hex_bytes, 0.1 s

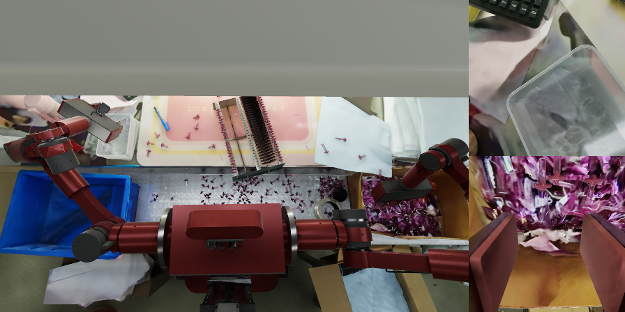R 572 897 77, 9 94 -33, 99 -7 8, 36. L -439 757 375, 1 81 58, 80 34 -49, 92. Base. Camera 1036, 0 96 28, 100 0 0

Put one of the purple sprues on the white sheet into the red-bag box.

7B57F47B57D67F48109C080080080080080080000A800800800
